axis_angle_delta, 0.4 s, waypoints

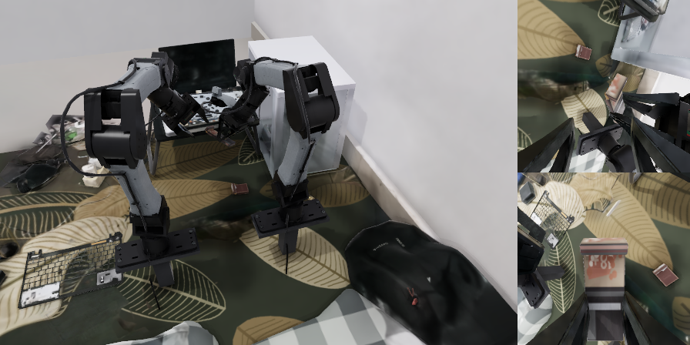R 243 -56 302, 10 57 -82, 65 -66 -38, 33. L 251 14 341, 12 -55 -83, 24 -79 56, 56. Camera -610 113 942, 70 -23 -67, -30 -95 1

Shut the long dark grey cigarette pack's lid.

right position: 0.0 0.0 0.3; rotation: 0.49 -0.61 -0.63 0.5; gripper: 3.1
left position: 0.3 -0.1 0.3; rotation: -0.01 -1.00 0.10 1.2; gripper: 5.6
